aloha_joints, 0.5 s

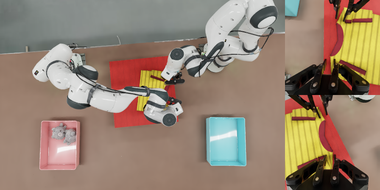R joints 41 44 26 -83 -5 123 -92, 299 125 109, -21 8 -97, 39 92 -1, 27. L joints -23 -21 -62 -162 -11 154 -74, 111 167 110, 22 0 -97, 1 -100 0, 27. Camera 336 -38 1519, -9 1 -100, 8 100 0
[-0.406, -0.361, -1.088, -2.835, -0.197, 2.681, -1.294, 0.31, 0.722, 0.763, 0.447, -1.455, -0.095, 2.144, -1.613, 0.32]

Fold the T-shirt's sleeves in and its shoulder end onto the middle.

[-0.402, -0.362, -1.095, -2.838, -0.198, 2.681, -1.294, 0.31, 0.722, 0.763, 0.447, -1.455, -0.095, 2.144, -1.613, 0.31]
